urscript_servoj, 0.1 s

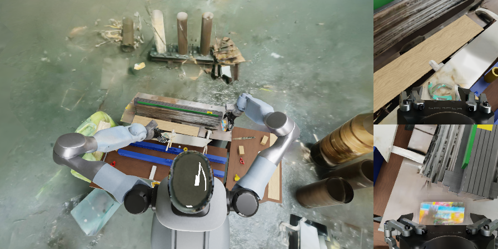R joints -131 -58 64 70 56 -2 -52, 554 -227 550, -3 25 -97, 100 9 -1, 103. L joints 116 31 -57 -115 -87 20 4, 446 178 581, 32 -42 -85, -79 -62 0, 67. Camera -101 0 1794, 46 3 -88, 4 -100 -2
servoj([-2.2903, -1.0149, 1.1194, 1.2153, 0.9709, -0.0322, -0.9126]) # right
rq_move(0) # right
servoj([2.0174, 0.5389, -0.9913, -2.0049, -1.5224, 0.3557, 0.0737]) # left
rq_move(90) # left

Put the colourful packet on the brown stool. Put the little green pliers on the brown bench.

servoj([-2.2973, -1.0178, 1.1223, 1.2113, 0.9746, -0.0333, -0.9091]) # right
rq_move(8) # right
servoj([2.0282, 0.5446, -0.9953, -2.0012, -1.5235, 0.3492, 0.0702]) # left
rq_move(102) # left
